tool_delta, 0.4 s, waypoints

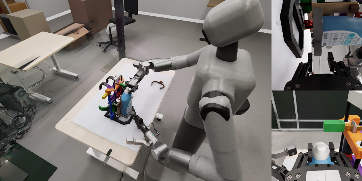R -48 606 638, -45 -2 -89, -89 -3 45, 31. L -1 782 568, -54 0 84, 2 -100 1, 28. Camera 844, 0 69 72, 100 0 0

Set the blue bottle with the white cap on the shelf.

R499500500501500501514 L500500500500500500501
